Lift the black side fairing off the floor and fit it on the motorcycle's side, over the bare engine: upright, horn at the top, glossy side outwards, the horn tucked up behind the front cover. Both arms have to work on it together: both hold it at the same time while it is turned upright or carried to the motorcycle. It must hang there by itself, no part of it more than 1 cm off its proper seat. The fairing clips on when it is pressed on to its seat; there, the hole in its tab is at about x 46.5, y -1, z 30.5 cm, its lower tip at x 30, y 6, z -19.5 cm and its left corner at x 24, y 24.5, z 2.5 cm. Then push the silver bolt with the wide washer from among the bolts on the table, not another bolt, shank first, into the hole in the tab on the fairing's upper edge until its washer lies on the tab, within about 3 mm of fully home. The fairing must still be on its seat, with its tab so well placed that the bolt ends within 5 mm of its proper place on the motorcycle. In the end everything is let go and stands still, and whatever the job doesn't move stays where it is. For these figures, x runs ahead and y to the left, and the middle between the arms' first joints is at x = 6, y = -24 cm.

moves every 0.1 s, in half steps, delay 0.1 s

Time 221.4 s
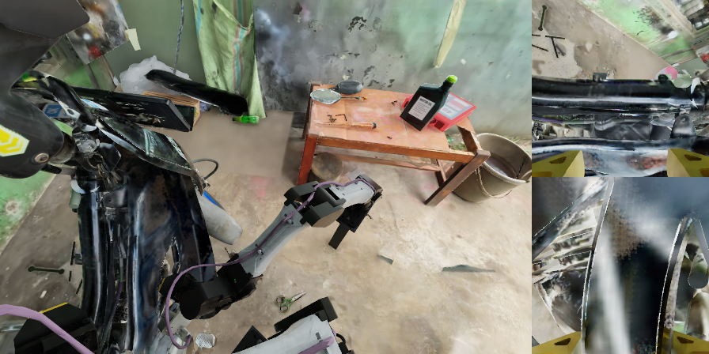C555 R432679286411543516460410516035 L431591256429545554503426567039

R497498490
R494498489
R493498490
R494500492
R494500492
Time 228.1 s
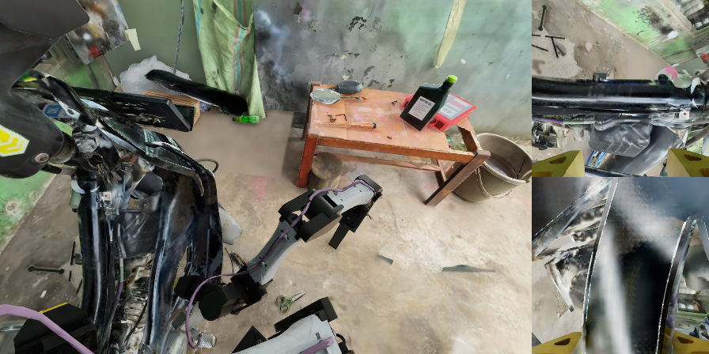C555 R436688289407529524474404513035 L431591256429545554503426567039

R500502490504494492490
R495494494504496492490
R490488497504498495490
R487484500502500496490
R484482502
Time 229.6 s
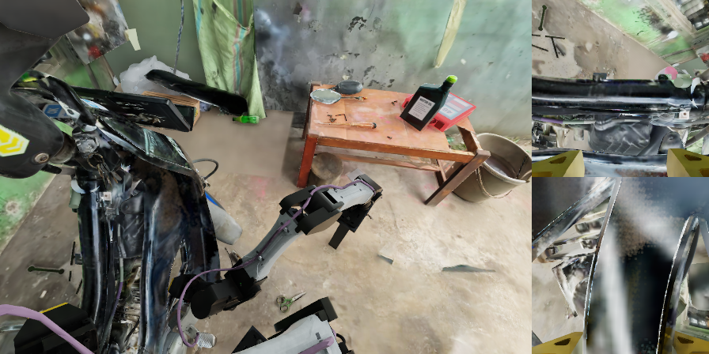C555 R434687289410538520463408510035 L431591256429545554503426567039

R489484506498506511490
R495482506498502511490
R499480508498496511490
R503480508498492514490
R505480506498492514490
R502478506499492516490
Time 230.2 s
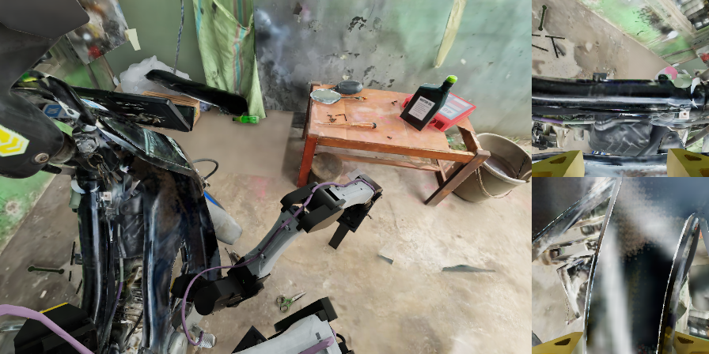C555 R436688288409539514461408508035 L431591256429545554503426567039

R500476507497494515490
R490460513495500524490
R478438501492498529490
R469422496489498531490
R469420496490498530490
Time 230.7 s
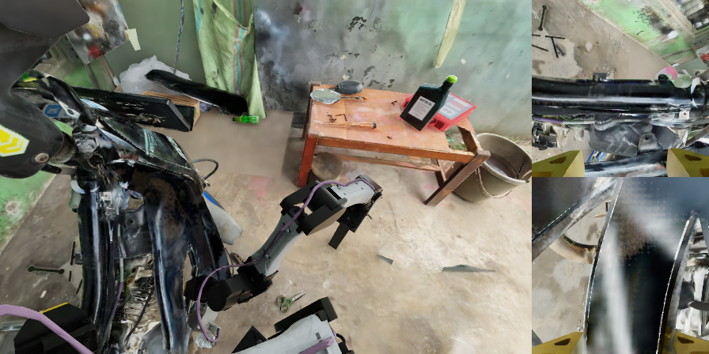C555 R442697288411545507455411502035 L431591256429545554503426567039

R469422499491500532490
R472426499491502532490
R470426497493502530490
R469424499493504530490
R466422501493504530490
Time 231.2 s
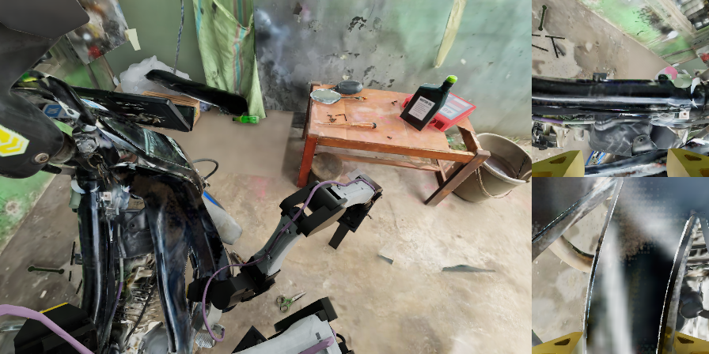C555 R444699287411545502455411501035 L431591256429545554503426567039

R465422504495506529490
R465422507495508529490
R465422507495508529490
R465422507495508529490
R466422508495508529490
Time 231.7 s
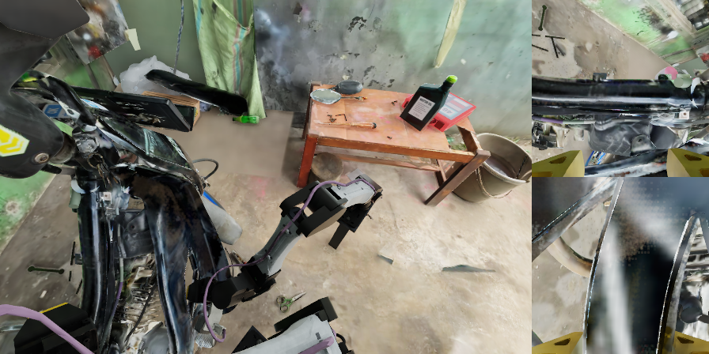C555 R444698286410544500456410500035 L431591256429545554503426567039

R466424508493510528490
R468428507492510526490
R469428506492508526490
R473432498495506529490
R477434490497506535490
R473432478496502538490
R472432466496498541490
R469432456493496540490
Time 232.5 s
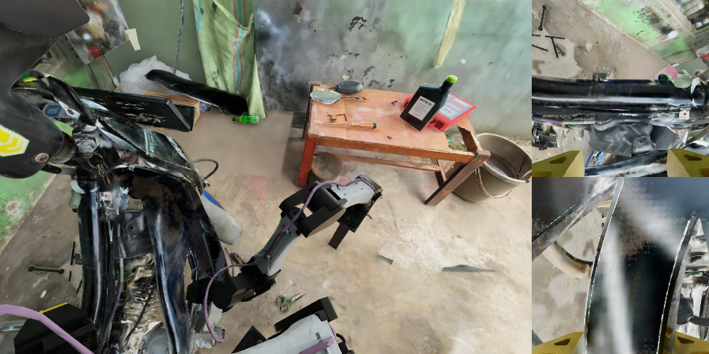C555 R442696285409540500460409496035 L431591256429545554503426567039

R477452447481494532490
R480466457468498527490
R481468472463498523490
R480464480463500523490
R478454481463502523490
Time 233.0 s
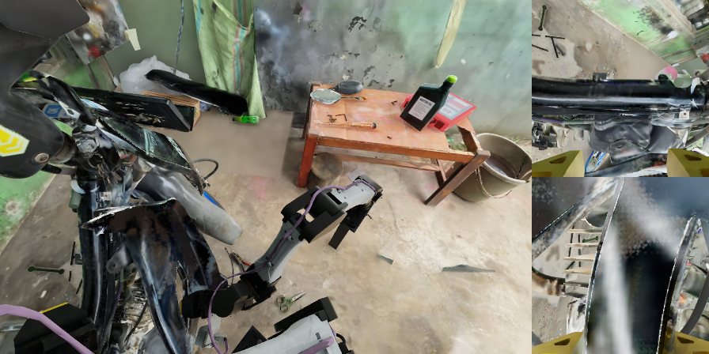C555 R441692278406534495468409475035 L431591256429545554503426567039

R479450483463506523490
R479446486463508523490
R482444489461512522490
R484444492463516521490
R486438498463520521490
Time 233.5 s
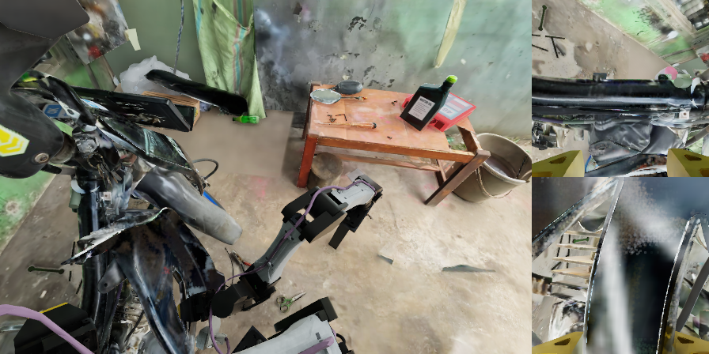C555 R441691276406533493471411466035 L431591256429545554503426567039

R485432504463524521490
R487428512466526521490
R489424518467528520490
R488426517465524519490
R488430514463522521490
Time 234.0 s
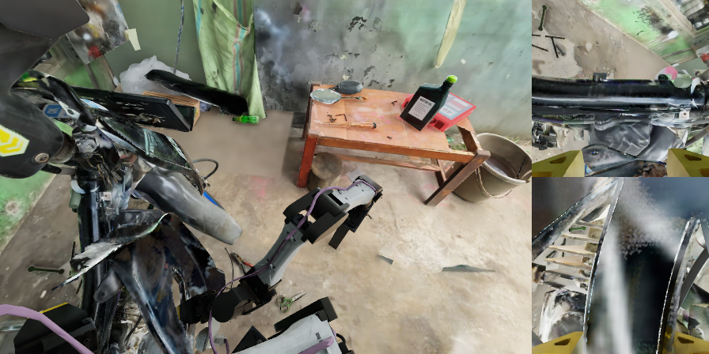C555 R441689277405532499471413461035 L431591256429545554503426567039

R486434508457520520490
R485428504451518522490
R483426501448518524490
R483426501448516524490
R483426498448516524490
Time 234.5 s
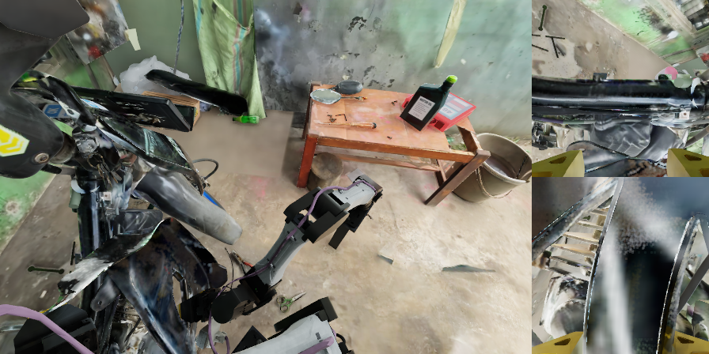C555 R441689278406533502469415457035 L431591256429545553503426567039

R485430497448514524490
R485436494451512522490
R488450494456510518490
R491470494462506513490
R494486495470504507490
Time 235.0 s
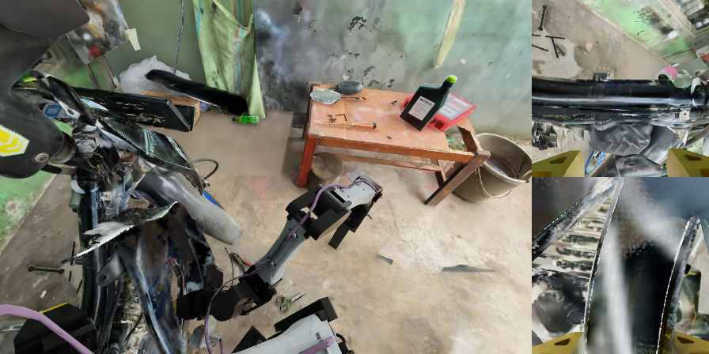C555 R440681278403526504474409468035 L431591256429545553503426567039

R496498495480502503490
R498504497487500500490
R500508497494500499490
R502512499
R502512499
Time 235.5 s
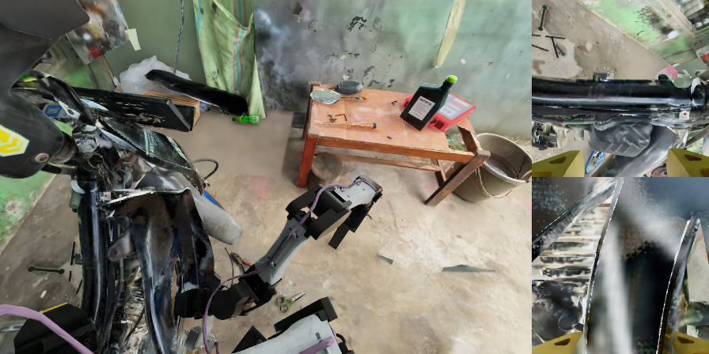C555 R439679278403523503477405480035 L431591256429545553503426567039

R502512499
R502512499
R510490503512508499490 L500500500500500500484
R518468507518518501490 L500500500500500500484
R531456517522528506490 L500500500500500500491
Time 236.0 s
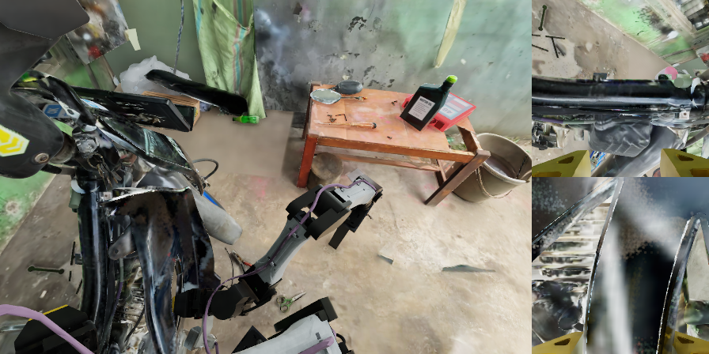C555 R439678278403522505477405480035 L431591256429545553503426567028

R541446524524532509490
R555450546515534513490
R565458569506536521490
R569478591496536518490
R567494598489534516490
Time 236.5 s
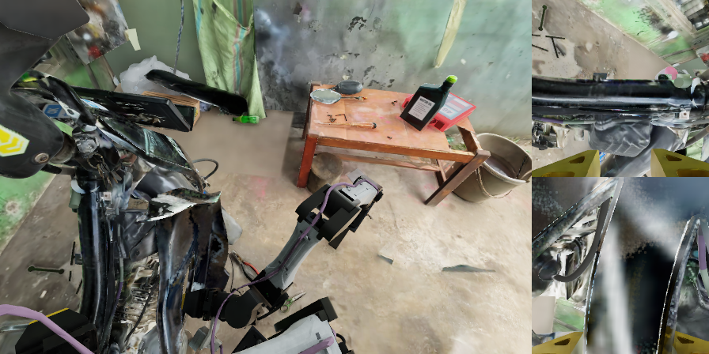C555 R448671281403513520482404477035 L431591256429545553503426567024

R563502590488530511490
R556502590483528511490 L502502499494506502500
R550502592480526510490 L504504499488512507500
R546506590482524509490 L507504500482516509500
R543516596483526508490 L510502503478520511500
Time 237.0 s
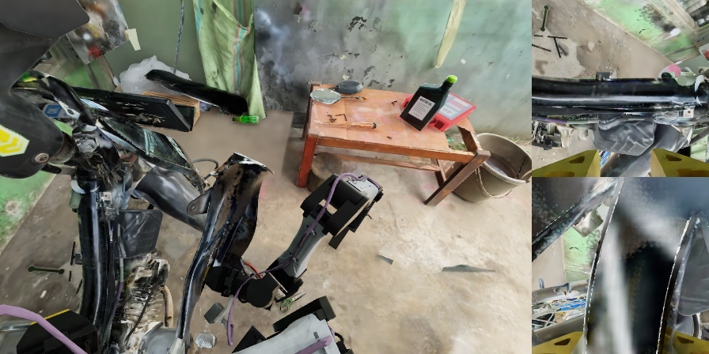C555 R458670296406508534488401489035 L430592256429547553505428569024

R539528601486528505490 L515502506477524513500
R535536602490528503490 L516504508477524513500
R541546600490522493490 L517508509476524511500
R549554594491514484490 L518510511476524511500
R554556584490508477490 L517510509478522511500
